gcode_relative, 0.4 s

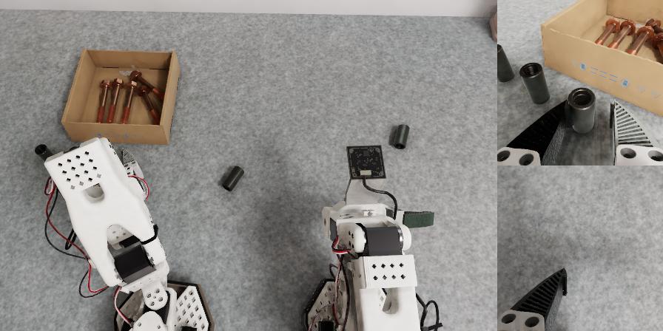R 119 -118 45, 48 3 -88, 2 -100 -2, 111. L 210 218 22, 82 44 -38, 48 -88 1, 29. Camera -64 5 566, 44 2 -90, 1 -100 -2

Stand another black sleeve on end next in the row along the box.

T2 G91 G1 X-12.4 Y-8.7 Z20.6 A-4.9 B-2.1 C2.7 S30.3
